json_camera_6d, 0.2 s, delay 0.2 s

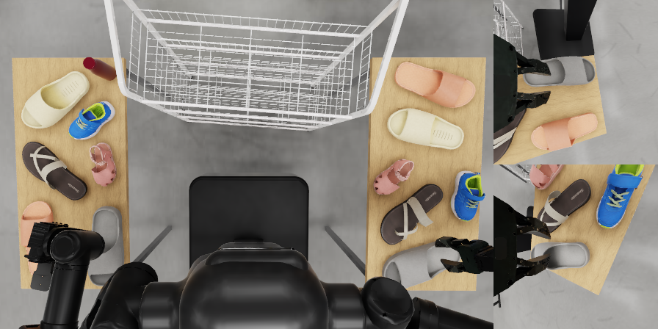R 611 280 1094, -20 18 96, 31 94 -12, 41. L -516 241 1101, -4 21 98, -98 -17 0, 40. Camera 1109, -1 6 -100
{"right": {"position": [0.611, 0.280, 1.094], "rotation": [0.932, -0.271, 0.241, 0.305, 0.945, -0.118], "gripper": 0.041}, "left": {"position": [-0.516, 0.241, 1.101], "rotation": [-0.168, 0.962, -0.215, -0.985, -0.173, -0.002], "gripper": 0.040}}

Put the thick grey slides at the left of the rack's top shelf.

{"right": {"position": [0.597, 0.282, 1.136], "rotation": [0.940, -0.229, 0.251, 0.265, 0.957, -0.117], "gripper": 0.040}, "left": {"position": [-0.521, 0.248, 1.136], "rotation": [-0.169, 0.962, -0.215, -0.985, -0.173, -0.003], "gripper": 0.040}}
